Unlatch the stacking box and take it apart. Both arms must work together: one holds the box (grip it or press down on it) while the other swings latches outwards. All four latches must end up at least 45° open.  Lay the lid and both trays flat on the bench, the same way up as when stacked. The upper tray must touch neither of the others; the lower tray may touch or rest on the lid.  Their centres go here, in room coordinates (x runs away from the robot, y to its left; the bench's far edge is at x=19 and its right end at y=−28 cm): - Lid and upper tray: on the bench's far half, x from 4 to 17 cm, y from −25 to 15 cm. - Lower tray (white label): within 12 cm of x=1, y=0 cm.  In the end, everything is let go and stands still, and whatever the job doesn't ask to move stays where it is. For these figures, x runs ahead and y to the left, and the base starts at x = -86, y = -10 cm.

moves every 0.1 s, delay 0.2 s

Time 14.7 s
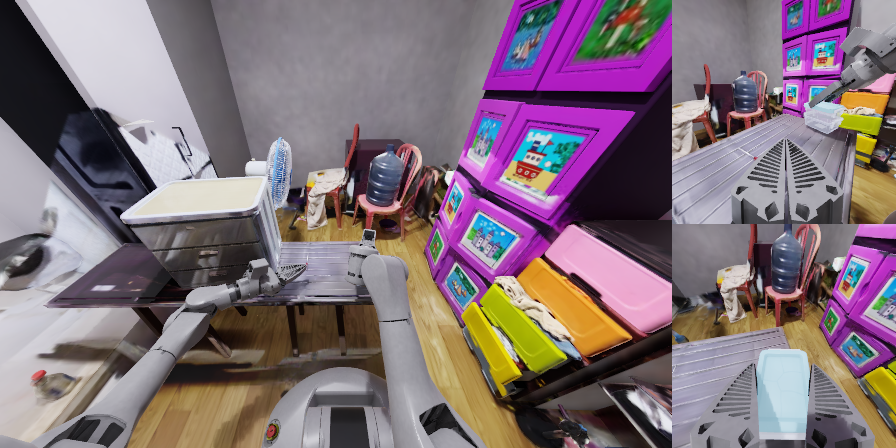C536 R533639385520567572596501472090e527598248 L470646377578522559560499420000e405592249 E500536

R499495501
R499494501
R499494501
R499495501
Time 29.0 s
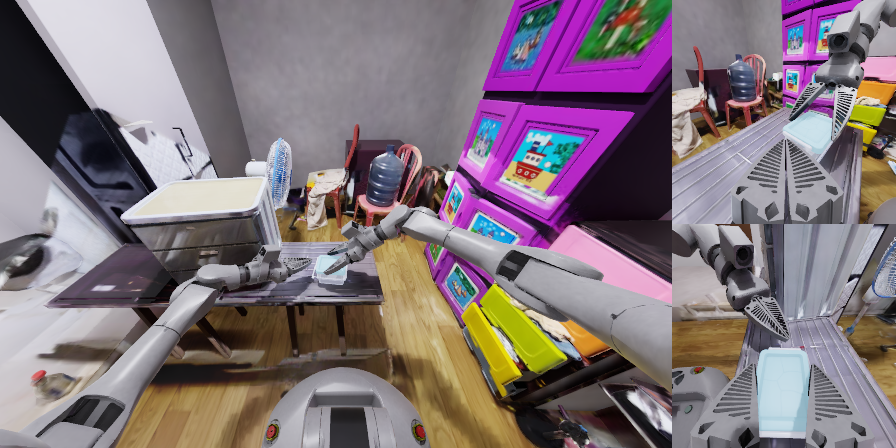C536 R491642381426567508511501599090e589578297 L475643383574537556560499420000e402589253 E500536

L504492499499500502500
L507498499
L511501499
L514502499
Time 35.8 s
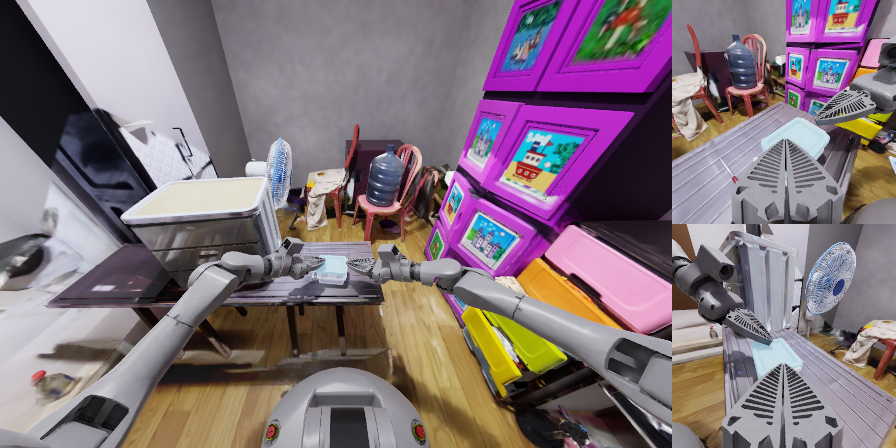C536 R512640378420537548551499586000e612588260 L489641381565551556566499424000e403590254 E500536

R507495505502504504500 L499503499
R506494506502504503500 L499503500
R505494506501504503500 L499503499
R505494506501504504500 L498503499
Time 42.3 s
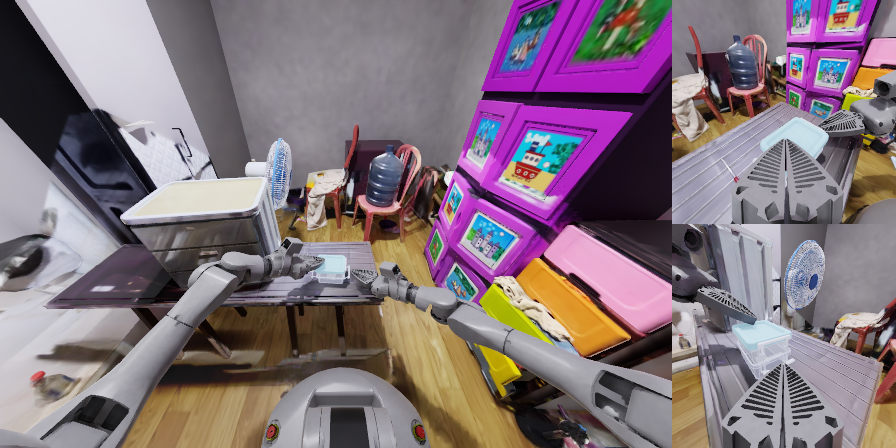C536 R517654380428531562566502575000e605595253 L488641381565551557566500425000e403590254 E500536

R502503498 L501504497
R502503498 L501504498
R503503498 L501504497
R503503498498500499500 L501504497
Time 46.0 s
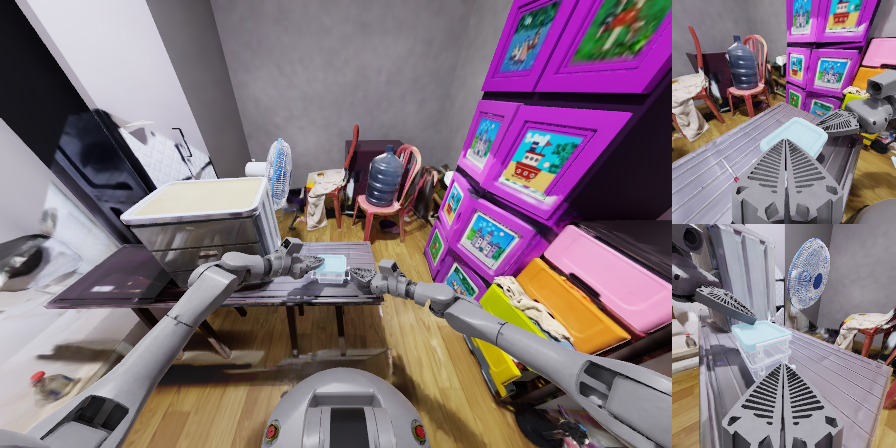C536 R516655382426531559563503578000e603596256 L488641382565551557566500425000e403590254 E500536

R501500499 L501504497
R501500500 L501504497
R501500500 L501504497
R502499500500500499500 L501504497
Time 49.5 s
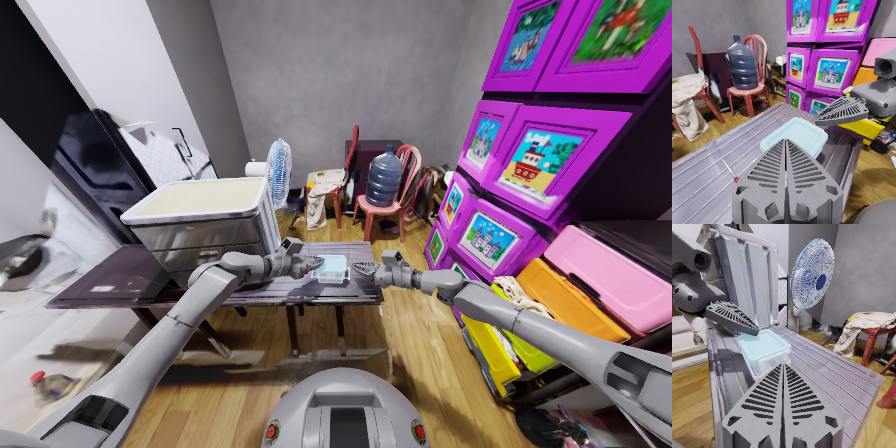C536 R517646381425536555560503580000e610591257 L488641382565551557566500425000e403590254 E500536

R495485502499500498500 L501504497
R495486502 L501504497
R496490503 L501504497
R493496502500500499500 L501504497
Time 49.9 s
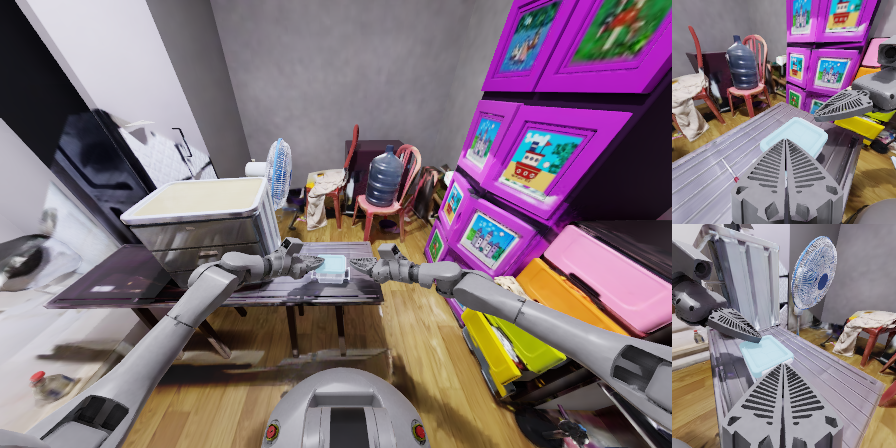C536 R515640381426539555560503580000e612589259 L488641382565551557566500425000e403590254 E500536

R488499502 L501504497
R484500502 L501504497
R488502500 L501504497
R494506500 L501504497
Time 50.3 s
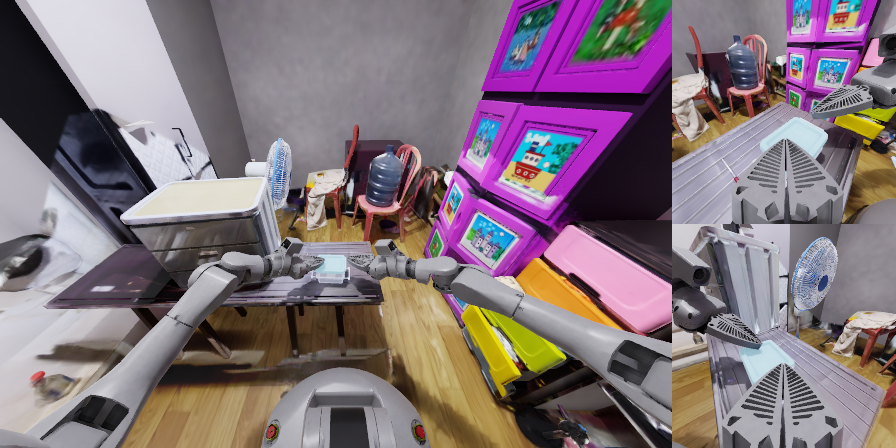C536 R512638383427540555561502579000e611588260 L488641382565551557566500425000e403590254 E500536

R497511500 L501504497
R498510499 L501504497
R499505499 L501504497
R501505498 L501504497
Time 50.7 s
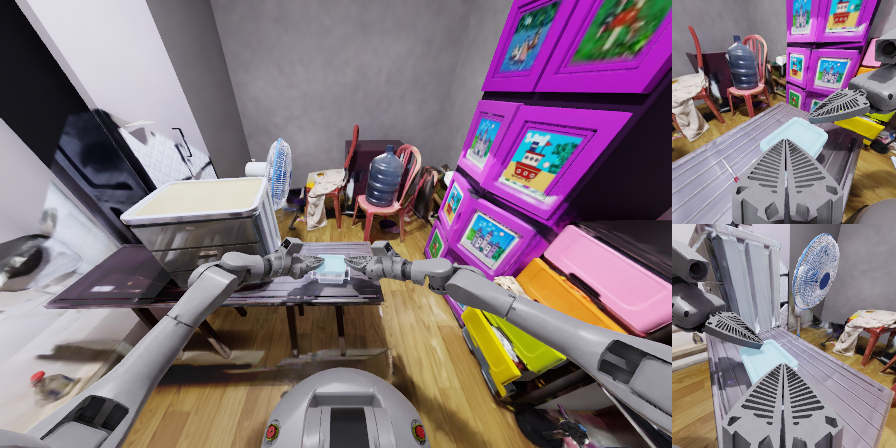C536 R510640383427540555561503579000e610590261 L488641382565551557566500425000e403590254 E500536

R502506498 L501504497
R503506498 L501504497
R504506498 L501504497
R506508497501500500500 L501504497
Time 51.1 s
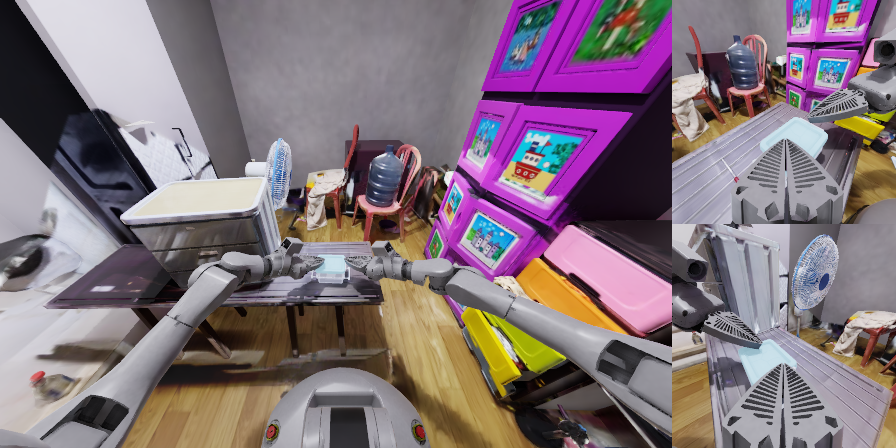C536 R510640383426540555561503579000e610590261 L488641382565551557566500425000e403590254 E500536

R507509497502500502500 L501504497
R507511497503500503500 L501504497
R506514497503500503500 L501504497
R504515497502500503500 L501503497
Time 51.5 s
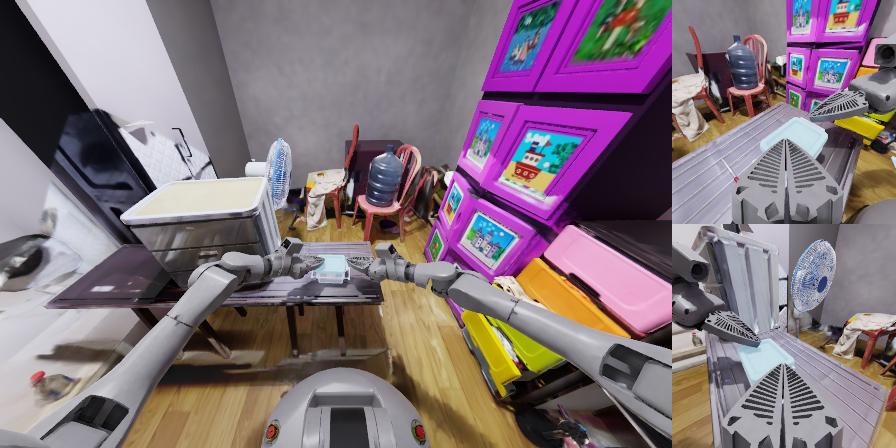C536 R513641383425536556561502579000e610590259 L488641382565551557566500425000e403590254 E500536

R504516496502500503500 L501504497
R502515495 L501504497
R500513494 L501504497
R504507495499499498500 L501504497
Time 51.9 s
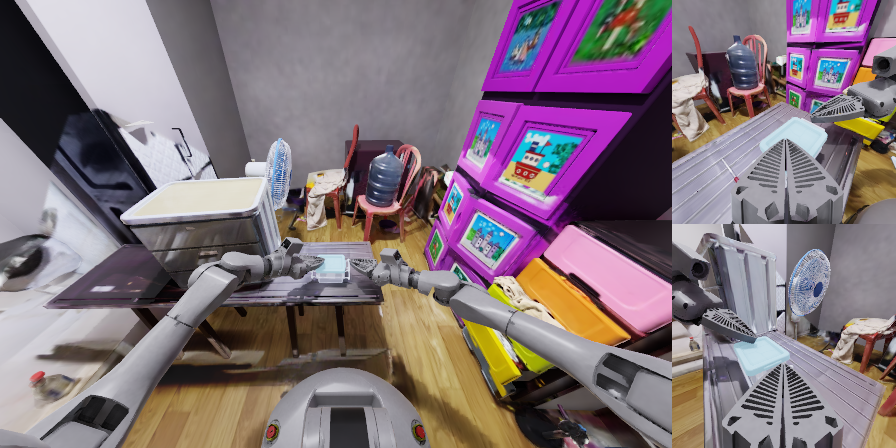C536 R516644384424530558561502579000e608593257 L488641382565551557566500425000e403590254 E500536

R509504495498499496500 L501504497
R508503496498499496500 L501504497
R504495499498499496500 L501502497
R500489501497499495500 L501500497
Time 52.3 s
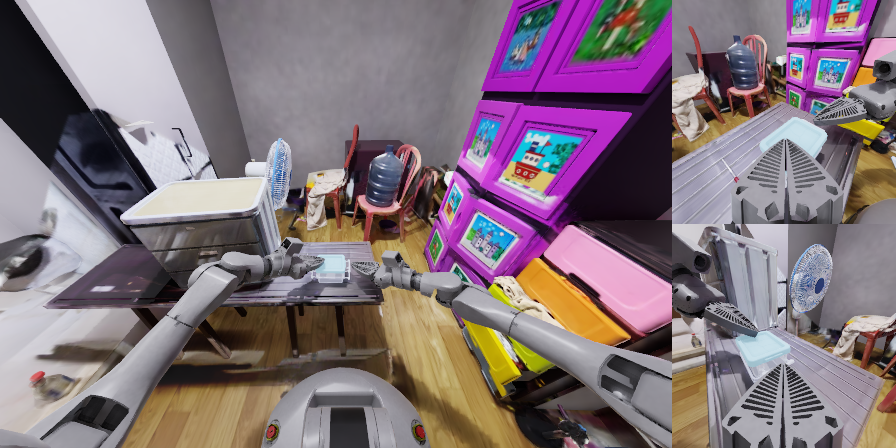C536 R518646382425533557561502580000e609592257 L488641382565551557566500425000e403590254 E500536

R500485503496499494500 L501498497
R500485503496499494500 L501497498
R500484504497500494500 L501495498
R499487503498498495519 L497492496499500500500
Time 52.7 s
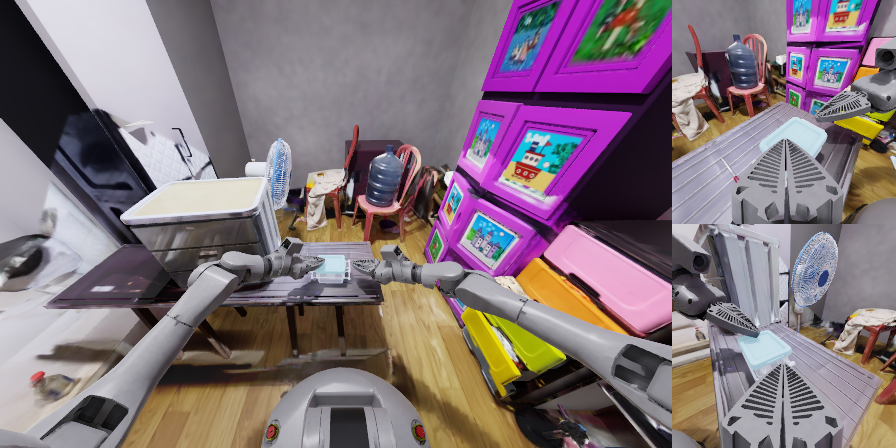C536 R517643381426542553559503581000e612588259 L488641381564552556566499425000e403590254 E500536

R497491502499496496519 L494489495
R496492503499496496514 L493490493500500500500
R495494501498496496500 L492490492
R495494500498496496500 L493491491499499499500
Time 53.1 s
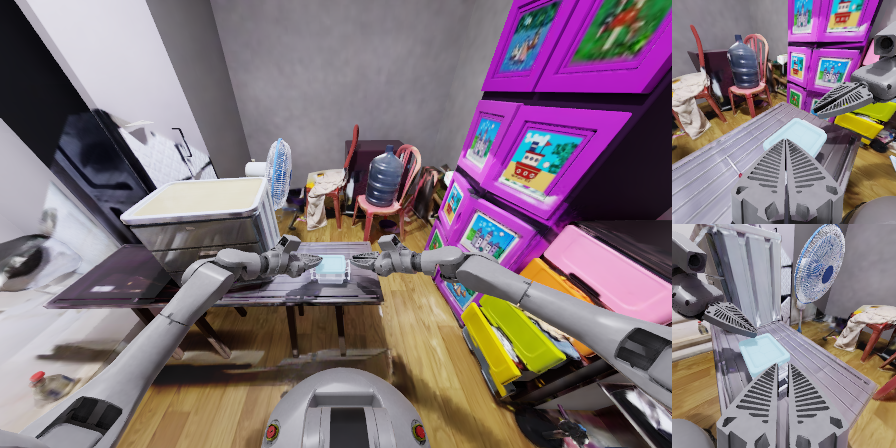C536 R517637382427548549557502582016e614584264 L485638380564552557567500426000e402589253 E500536

R496496500499497497500 L496494493
R495498500499496497526 L495496492
R493501499499494497526 L491496491
R494500502500494497514 L491497489
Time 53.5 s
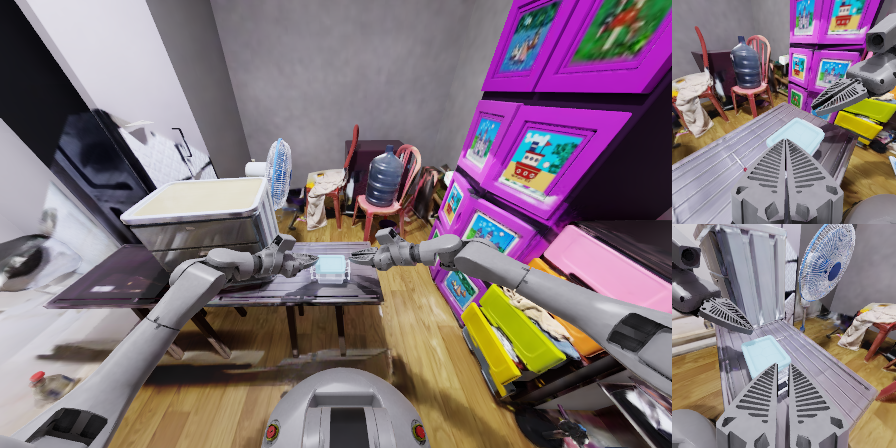C536 R515635382427552545553501585023e614582268 L482635378563552558568499427000e400588250 E500536

R495500502500495497500 L492497489500500499500
R495500502500495497500 L492496490
R495500502500494497500 L493496489500499499500
R496501502500495498500 L496496491
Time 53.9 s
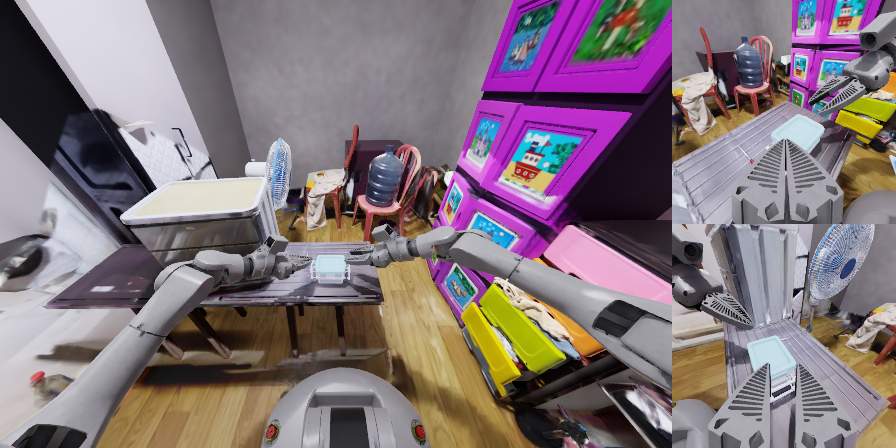C536 R513634382426555538546501589043e612581273 L477634375562553558569499427000e398586245 E500536

R496501502500496498526 L495498491
R495501501500495498526 L492497491
R495500501500494497514 L492496490500500500500
R495500502500495497500 L494496490
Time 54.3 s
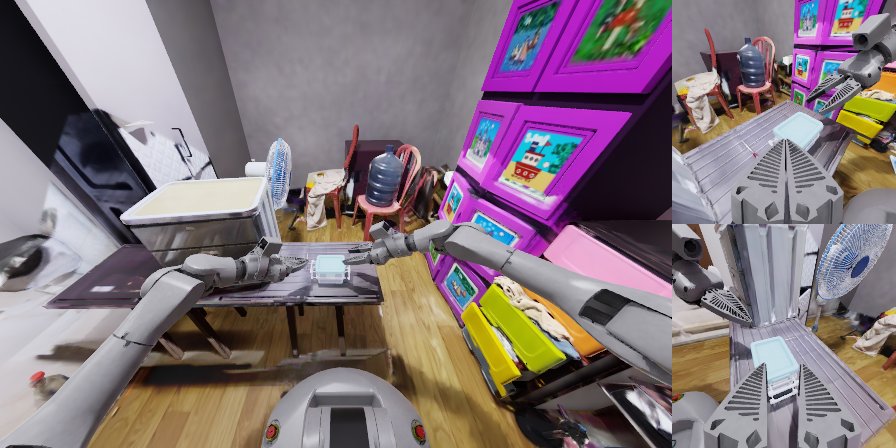C536 R511634382424557532540501592060e610581277 L473633372561552559570499429000e397586241 E500536

R495500502500496498500 L495497491
R496502501500496498500 L496496492500500499500
R497502501500496498500 L496496493
R497501502501496498500 L497497493
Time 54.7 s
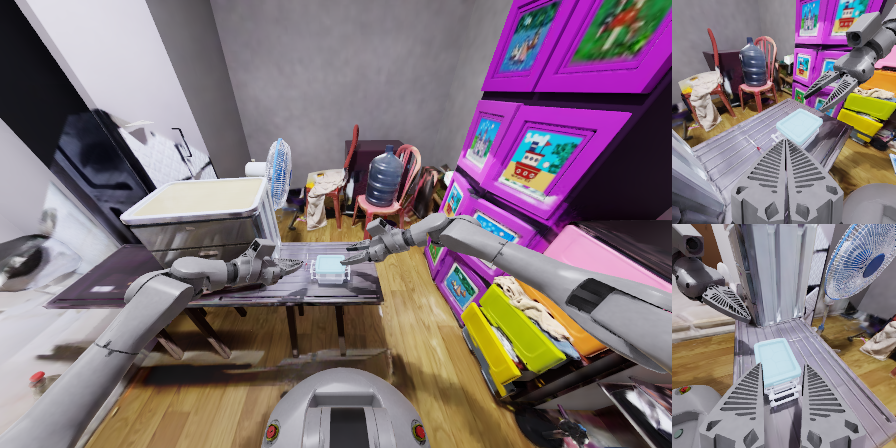C536 R509633382424559527534501594068e608579282 L468632369560553560571500429000e396584237 E500536

R498501502501497498500 L500497495
R496500501501496498526 L503497497
R494501500500494497526 L504497498
R493500501500493497514 L504496499
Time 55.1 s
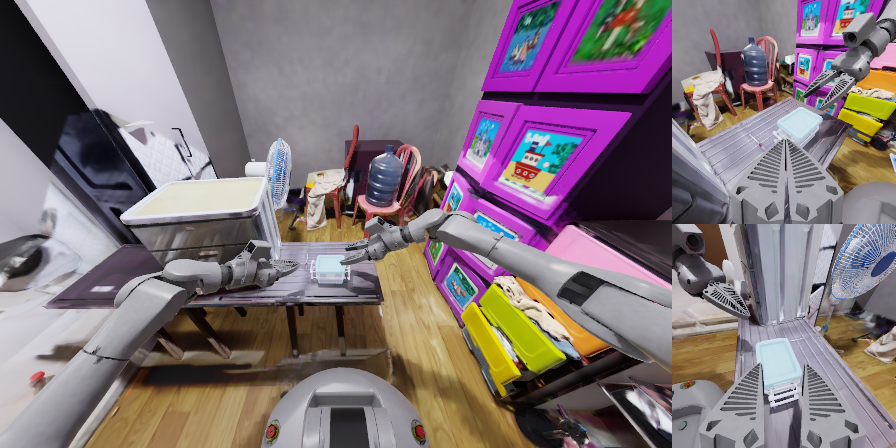C536 R508633382424561523530501595074e606578285 L466632368560553560571499430000e395584234 E500536

R493498503501494498500 L504496499
R494499503501494498500 L502498500
R495500501500495498500
R495499502501496498500
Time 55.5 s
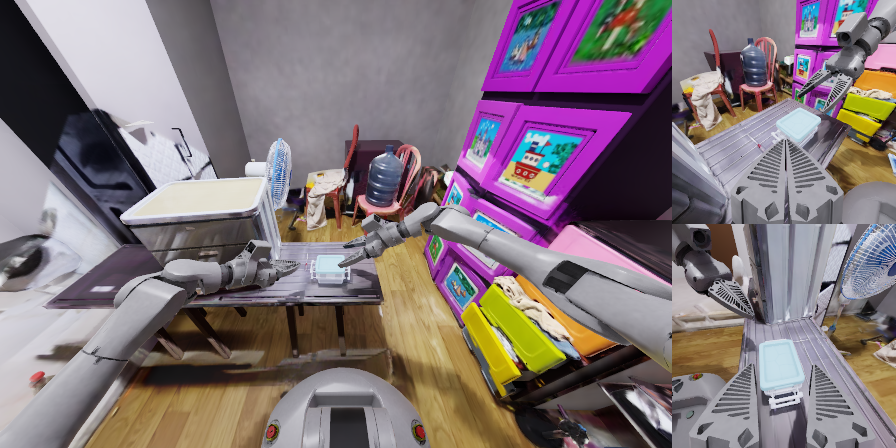C536 R506633382424563516522501598093e603577289 L467631367561552560571499429000e395584234 E500536

R496501501501496498526
R496502501500496498526
R497501501500496498514
R497501501501496498500
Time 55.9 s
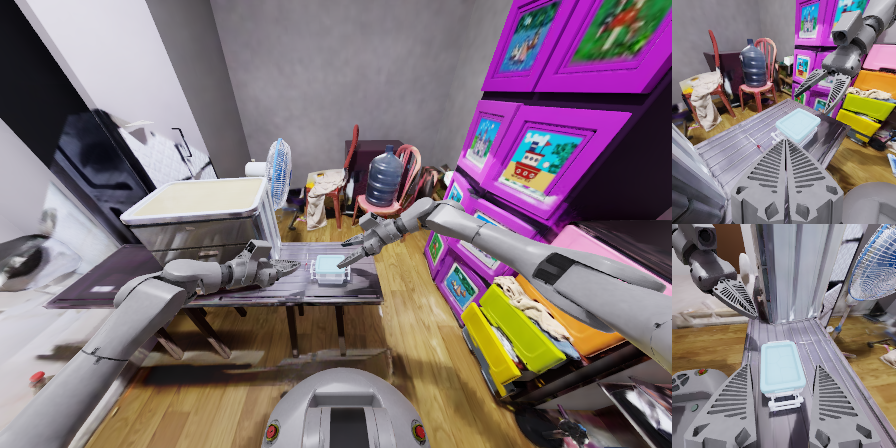C536 R504632382424564512517502599111e600576293 L467631367561552560571499429000e395583234 E500536

R497501501501497498500
R497502501501497498500
R498502501501497498500
R497502501501497498500
